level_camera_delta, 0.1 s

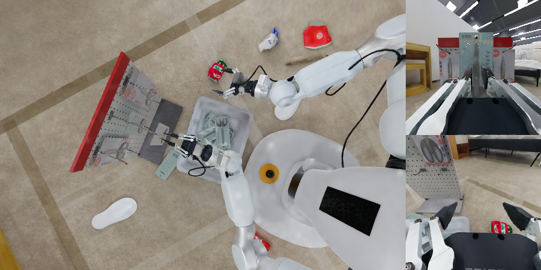R 65 875 283, -84 42 33, 37 1 93, 95. L -140 717 24, -86 -37 35, 37 1 93, 18. Camera 1184, 0 100 4, 100 0 0

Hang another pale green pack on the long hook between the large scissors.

R500500500500500500501 L495505502500500500487
